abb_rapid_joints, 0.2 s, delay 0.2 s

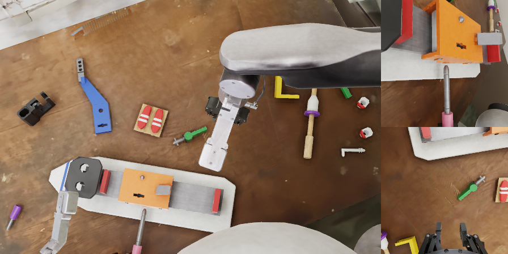R joints 117 47 -128 -111 17 10 63, 358 -176 152, 1 5 -100, 71 71 4, 31. L joints -75 75 119 -117 -96 35 -19, 183 132 58, -17 -71 -68, -41 -58 71, 18. Camera 154 5 979, 25 -12 -96, -44 -90 0
T_ROB_R: MoveAbsJ [117.2,47.3,-128.4,-111.3,17.2,10.3,63.1], vmax, fine, tool0;
T_ROB_R: g_MoveTo 30.9;
T_ROB_L: MoveAbsJ [-74.8,74.8,119.3,-117.3,-95.9,35.5,-18.7], vmax, fine, tool0;
T_ROB_L: g_MoveTo 17.7;

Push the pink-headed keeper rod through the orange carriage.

T_ROB_R: g_MoveTo 31.6;
T_ROB_L: MoveAbsJ [-74.8,73.6,119.0,-116.5,-96.4,35.6,-18.7], vmax, fine, tool0;
T_ROB_L: g_MoveTo 0.0;
